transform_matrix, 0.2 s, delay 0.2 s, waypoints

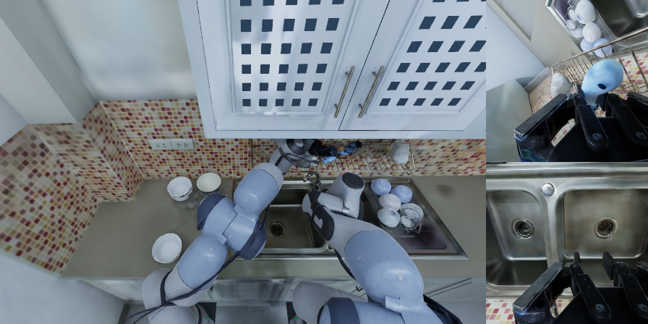R 379 -335 212, 19 0 -98, 1 100 0, 38. L 584 -410 391, -1 -89 -45, 63 35 -70, 24. Camera -103 11 1077, 69 1 -72, 0 -100 -2
right matrix: -0.981 0.005 0.192 0.379 0.005 1.000 -0.003 -0.335 -0.192 -0.002 -0.981 0.212; gripper: 0.038
left matrix: -0.777 0.629 -0.007 0.584 0.288 0.346 -0.893 -0.410 -0.559 -0.696 -0.451 0.391; gripper: 0.024

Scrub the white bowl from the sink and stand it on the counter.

right matrix: -0.980 0.007 0.197 0.379 0.007 1.000 -0.002 -0.335 -0.197 0.000 -0.980 0.212
left matrix: -0.791 0.611 -0.038 0.600 0.306 0.341 -0.889 -0.408 -0.529 -0.715 -0.457 0.354; gripper: 0.000
